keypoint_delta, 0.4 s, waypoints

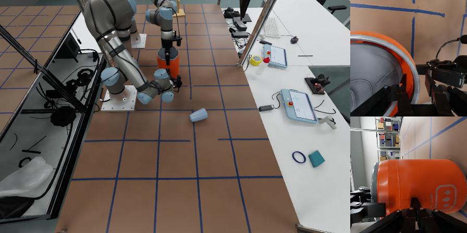R -56 770 854, -1 21 98, 0 98 -21, 0. L -55 716 873, 0 97 -24, 2 -24 -97, 36. Camera 911, 0 87 50, 100 0 0

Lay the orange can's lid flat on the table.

R500500501500503499500495500 L500508500499509535501491465
